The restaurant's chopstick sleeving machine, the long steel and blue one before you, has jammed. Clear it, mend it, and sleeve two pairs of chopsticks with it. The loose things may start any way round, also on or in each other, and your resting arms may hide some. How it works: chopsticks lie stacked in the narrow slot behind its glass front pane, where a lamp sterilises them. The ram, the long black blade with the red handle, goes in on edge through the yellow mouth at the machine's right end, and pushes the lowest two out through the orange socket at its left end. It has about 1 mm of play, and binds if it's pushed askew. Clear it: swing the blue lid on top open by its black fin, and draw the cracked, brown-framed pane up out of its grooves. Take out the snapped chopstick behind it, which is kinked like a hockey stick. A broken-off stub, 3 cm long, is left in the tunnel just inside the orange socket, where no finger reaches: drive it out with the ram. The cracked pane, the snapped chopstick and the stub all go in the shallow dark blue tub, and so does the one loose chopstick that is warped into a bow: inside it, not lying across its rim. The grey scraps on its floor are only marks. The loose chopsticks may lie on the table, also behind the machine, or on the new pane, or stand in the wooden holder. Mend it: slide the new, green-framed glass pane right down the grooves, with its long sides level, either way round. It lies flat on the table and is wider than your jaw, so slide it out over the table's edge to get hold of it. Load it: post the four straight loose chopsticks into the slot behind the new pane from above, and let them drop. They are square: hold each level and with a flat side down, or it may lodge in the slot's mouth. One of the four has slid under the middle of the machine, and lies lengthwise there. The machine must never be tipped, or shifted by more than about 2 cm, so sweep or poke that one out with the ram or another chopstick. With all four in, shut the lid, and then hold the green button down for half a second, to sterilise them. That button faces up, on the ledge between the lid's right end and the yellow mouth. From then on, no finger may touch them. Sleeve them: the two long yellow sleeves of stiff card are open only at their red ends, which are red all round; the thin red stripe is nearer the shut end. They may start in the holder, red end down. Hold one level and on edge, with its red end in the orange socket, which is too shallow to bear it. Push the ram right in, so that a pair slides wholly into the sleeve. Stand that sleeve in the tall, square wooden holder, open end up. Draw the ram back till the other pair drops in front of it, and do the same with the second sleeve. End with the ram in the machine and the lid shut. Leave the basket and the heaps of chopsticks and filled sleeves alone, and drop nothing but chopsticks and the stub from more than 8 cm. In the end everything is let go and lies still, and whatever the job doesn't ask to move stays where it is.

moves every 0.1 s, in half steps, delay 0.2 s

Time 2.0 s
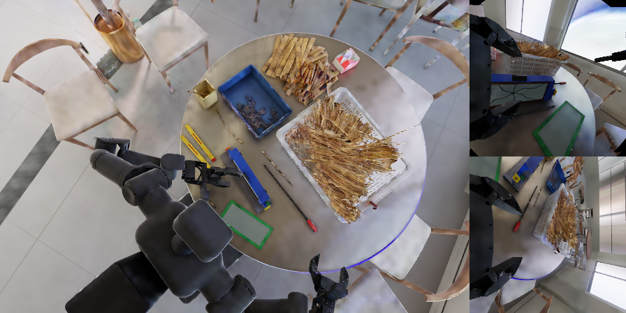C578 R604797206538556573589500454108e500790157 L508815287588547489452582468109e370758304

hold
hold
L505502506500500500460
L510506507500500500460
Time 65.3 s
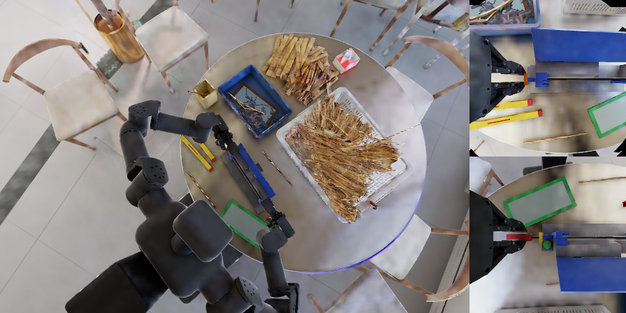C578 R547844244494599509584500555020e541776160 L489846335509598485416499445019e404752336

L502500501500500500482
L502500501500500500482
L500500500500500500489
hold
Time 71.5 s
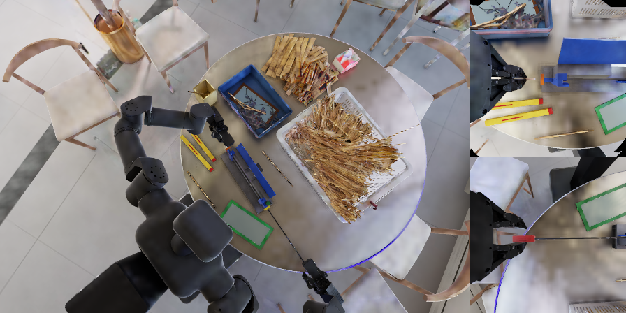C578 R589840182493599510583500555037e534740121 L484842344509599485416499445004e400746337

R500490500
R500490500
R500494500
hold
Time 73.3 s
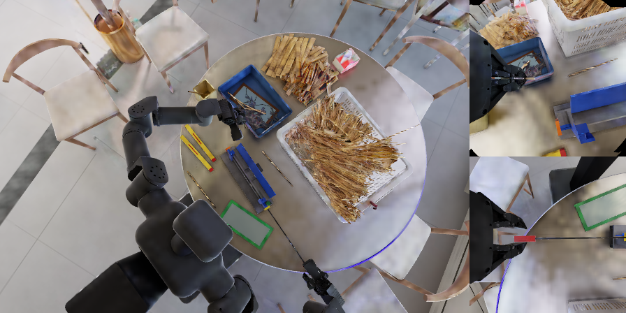C578 R588837182493599510583500555037e533740120 L517828369539590517412542478004e409754336

L579452563538526484497e542530492
L566466557536524490497e545530488
L556478550533522493497e546530486
L541494544529522500497e544528486
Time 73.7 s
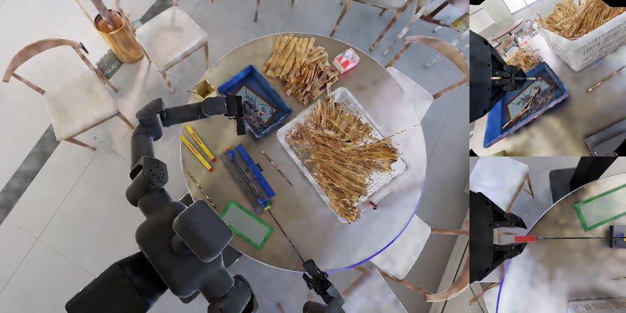C578 R588837182493599510583500555037e533740120 L533818382554578532417554510004e417760334

L527512535525520505497e544528484
L516528530520518510497e543526482
L503546520514518515497e543524482
L493560510509516517497e539522480
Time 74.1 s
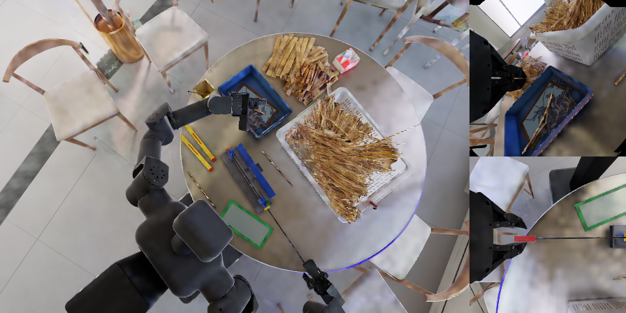C578 R588837182493599510583500555037e533740120 L539820390557573538418546535004e426765331

L483568501505514518497e537520480
L478576491500512521497e535518479
L470580483496510522497e535516481
L468578476494510521497e530514482
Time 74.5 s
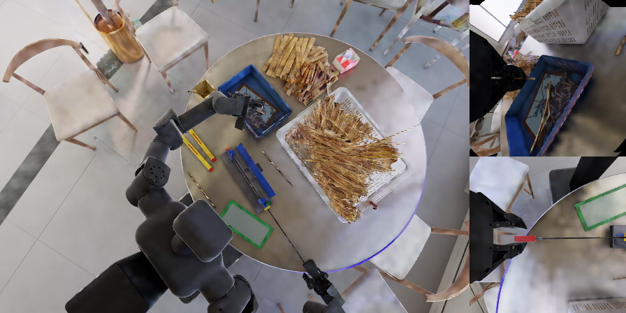C578 R588837182493599510583500555037e533740120 L536833392550578537417531546004e434769328

L466570473492510519497e527512485
L469562470490508518497e523510486
L475552472492504514497e520506489
L484536476493504508497e513506491
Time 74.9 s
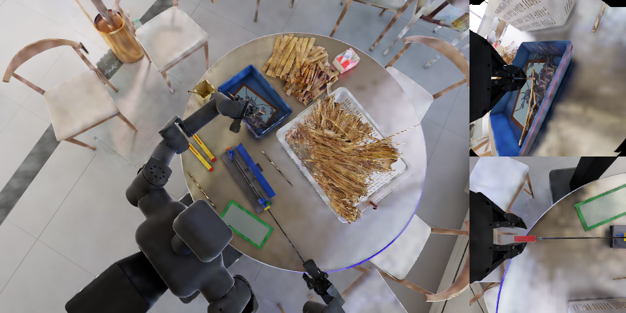C578 R588837182493599510583500555037e533740120 L528848387540587530417521551004e439772325

L488522484494502505497e508504494
L495512490e505502497
L498508493
L498508493
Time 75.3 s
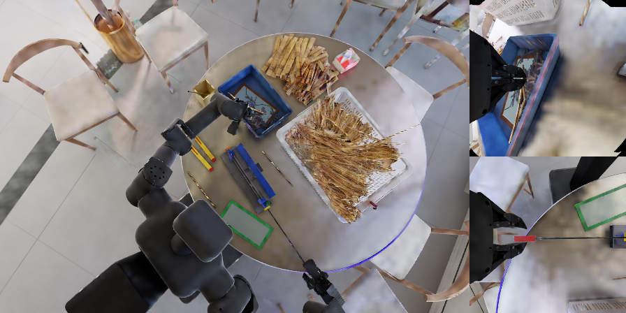C578 R588837182493599510583500555037e533740120 L526852384537589527417519552004e441772323

L500508494
L500508494
L499504496
hold
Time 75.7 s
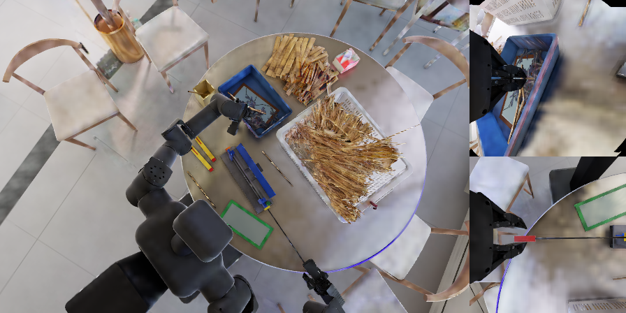C578 R588837182493599510583500555037e533740120 L526853384537589526417519552004e441772323

hold
hold
hold
L500500500500502500523
L500500500500502500523
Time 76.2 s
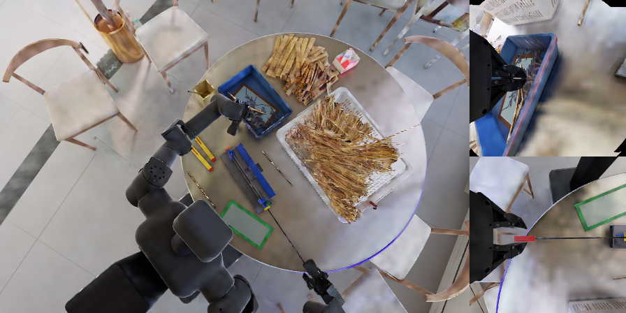C578 R588837182493599510583500555037e533740120 L526853384537589526417519552004e441773323

L499500502500500500518
L499498504502500501507
L499498504
hold
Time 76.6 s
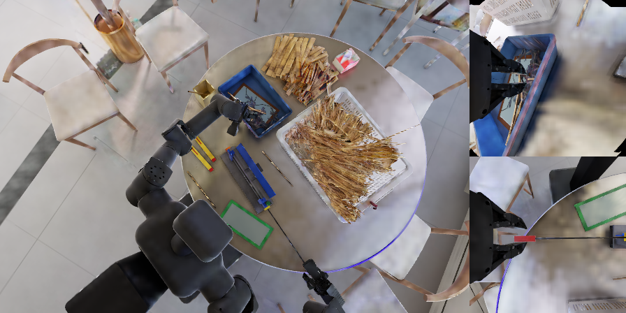C578 R588837182493599510583500555037e533740120 L526853383537589526417519552025e441773323

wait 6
L502500499499498498500e501500498
L511500499498498493500e499504496
L520500497498498485500e497510491
L528498498498496479500e490518485
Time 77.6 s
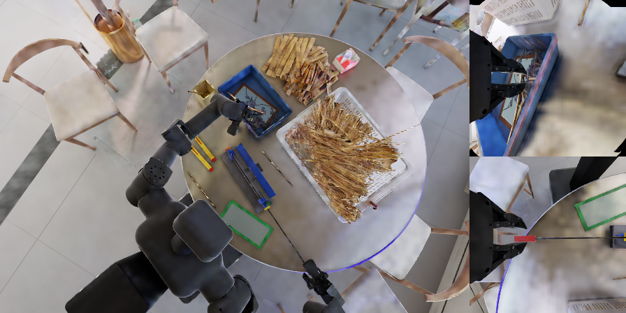C578 R588837182493599510583500555037e533740120 L527853384538588526417521552026e441773323

L532498499498494472500e487522480
L534490506500494466500e485526475
L528486510501494463500e480530469
L522476517504492457500e475532465
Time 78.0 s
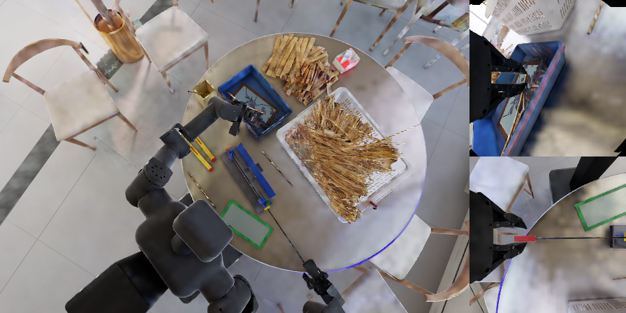C578 R588837182493599510583500555037e533740120 L534851385555579528422537550026e438777319

L510468524507492456500e470532462
L491462529511492455500e467532457
L473454534515492456500e464532454
L450450533519492458500e461532449
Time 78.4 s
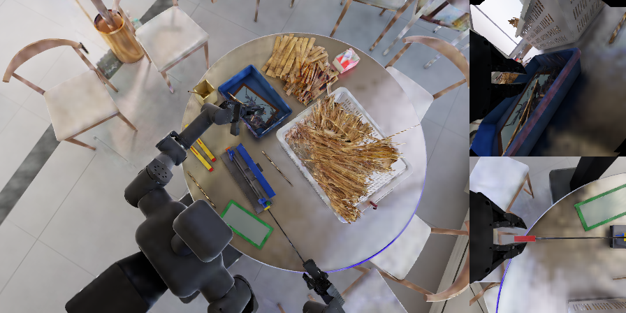C578 R588837182493599510583500555037e533740120 L537842391576555535436558550026e432783312

L430444531525494459500e458530446
L410444523531496465500e454526445
L392444512534496470500e451522441
L382446498537500475500e449520439
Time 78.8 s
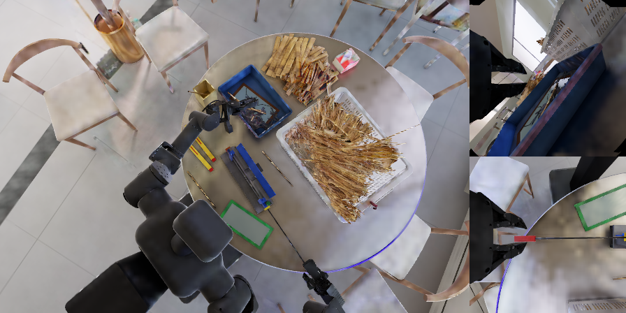C578 R588837182493599510583500555037e533740120 L525829397587522544453564561026e424789301

L374452483541502483500e451514440
L369456469540504491500e451510440
L372464454540506497500e451506440
L377472445539508501500e452502444
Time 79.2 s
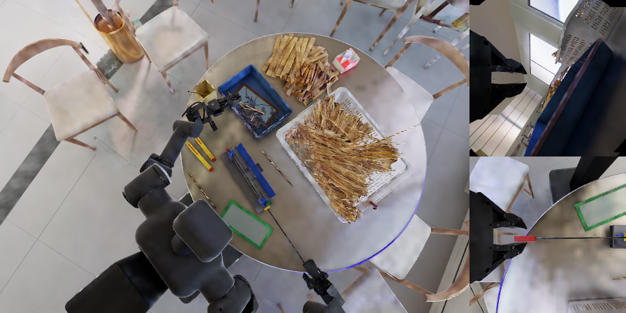C578 R588837182493599510583500555037e533740120 L501816393590496542464548580026e414792290

L386484435538512507500e455498447
L395492431534512512500e460496451
L405496432529512515500e464494454
L417502434525512516500e466492459
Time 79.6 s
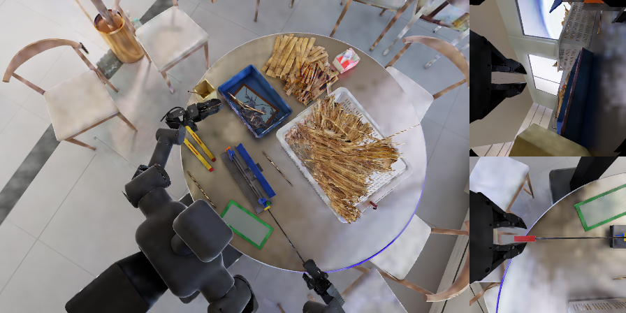C578 R588837182493599510583500555037e533740120 L478811379594489531472521594026e406792280

L429504443521510515500e473492465
L445508452515508513500e479494471
L460506465512506510500e485494479
L475504478507504506500e491496487
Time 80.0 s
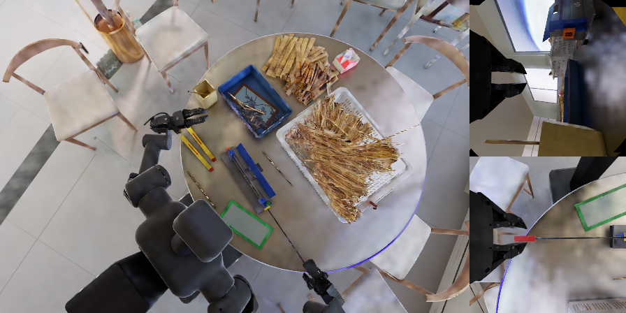C578 R588837182493599510583500555037e533740120 L465811367598495521480503598026e400791273

L488502492e498498493
L496502499
hold
hold
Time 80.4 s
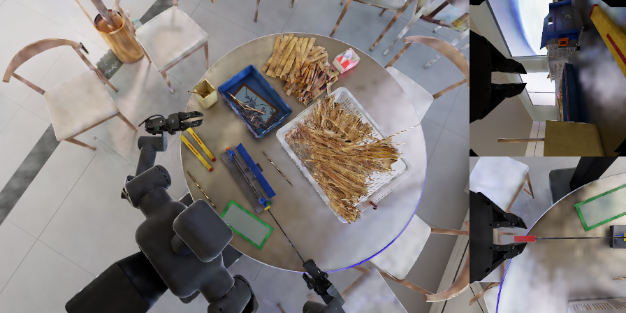C578 R588837182493599510583500555037e533740120 L462812364598497518482500598026e398790271

hold
L498504506500496500500e501500498
L495510524500488500500e495498503
L491518543501480502500e487494509
L483526558503474505500e480492513
L473530569505466506500e477490514
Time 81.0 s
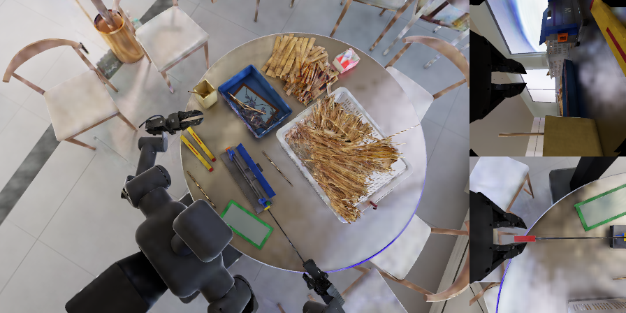C578 R588837182493599510583500555037e533740120 L461814369596498527473499596026e397790272

L462532572504462507500e475488515
L453534567502462507500e473486515
L446530561505464506500e474486517
L445528552505466506500e476486516
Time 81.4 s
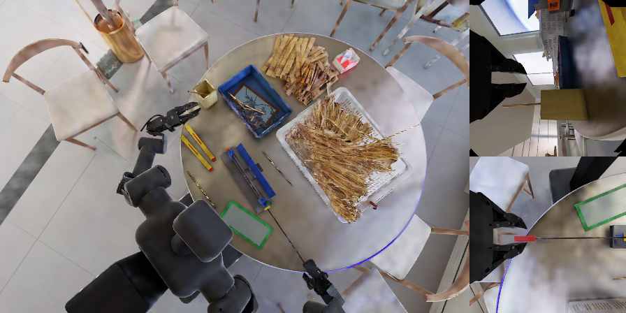C578 R588837182493599510583500555037e533740120 L453819385585500553447494585026e393788275

L446522542503470505500e480488513
L456516529503478505500e485490510
L473510515501488502500e489494507
L488506505e495496503
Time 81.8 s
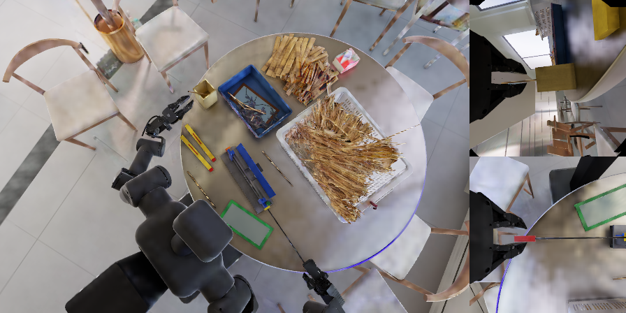C578 R588837182493599510583500555037e533740120 L442823395571500571430489570026e389786277

L496502501
hold
hold
hold
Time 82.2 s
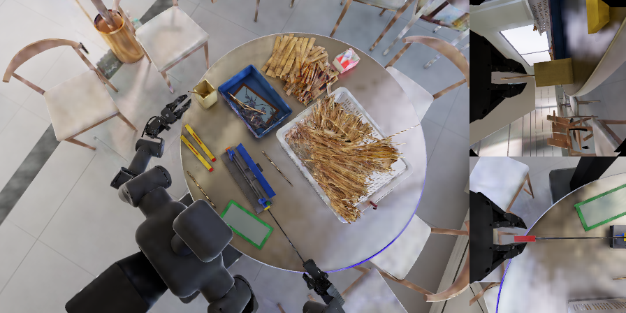C578 R588837182493599510583500555037e533740120 L441823396570500572429489569026e389785279

hold
L509502505499502498500
L517504507496506493500
L531506515491510487500
L541508523490512485500
L537498522495508490500
L527490521
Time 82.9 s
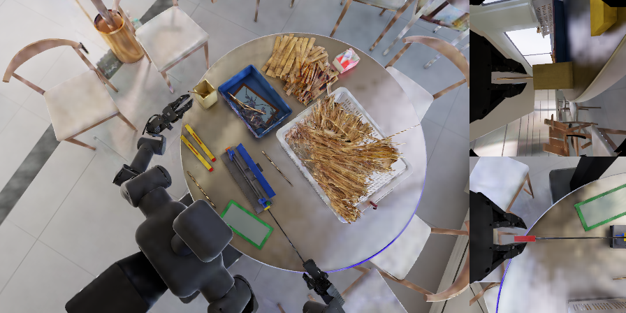C578 R588837182493599510583500555037e533740120 L446825398574498567433498574026e391786282

L520486518
L520486516
L512490508500500500475
L505496504500500500475
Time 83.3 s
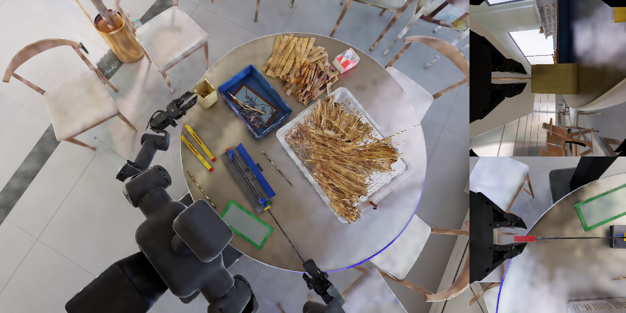C578 R588837182493599510583500555037e533740120 L450823401575498566434500575026e393786286

L502500501500500500484
hold
hold
hold
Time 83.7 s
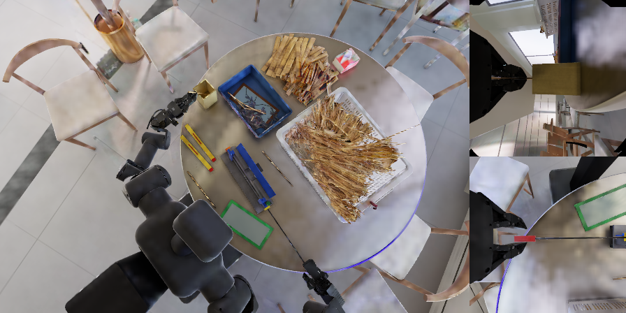C578 R588837182493599510583500555037e533740120 L451822402575497566434500575005e392786285

L497488497
L492472493
L479438481
L470412474
L465398469e416446454
L464396466e421440458
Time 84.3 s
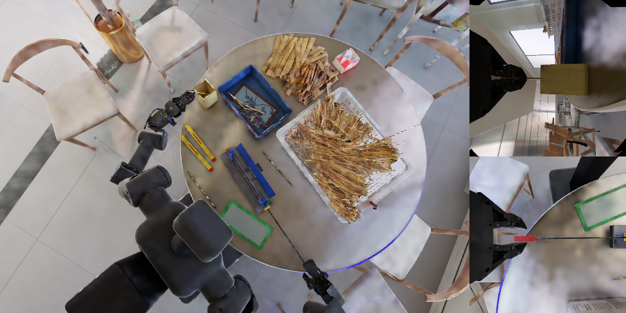C578 R588837182493599510583500555037e533740120 L447811399574498567433501574005e384782280

L465402463
L467404465
L474428476
L482454484
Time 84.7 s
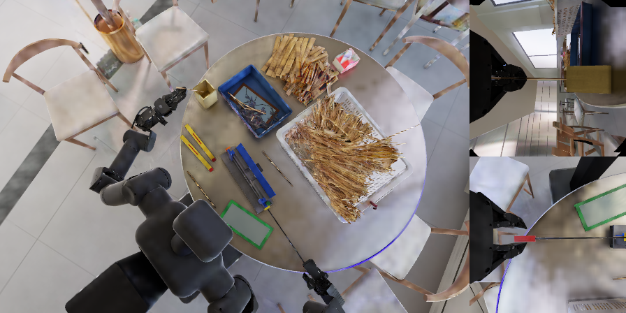C578 R588837182493599510583500555037e533740120 L441791393575497567433501575005e372772272

L490480491
L497492497
hold
hold
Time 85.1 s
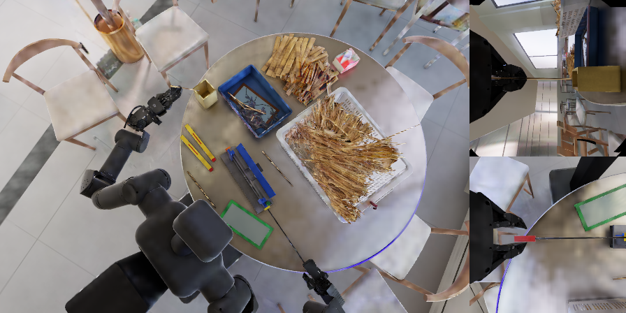C578 R588837182493599510583500555037e533740120 L438785391575498566434500575005e367767269

hold
L498496501e498498499
L496490507497496495496e498498499
L492480514495492490496e498496501
L489472522494488484496e497496503
L483466528493484481496e496496505
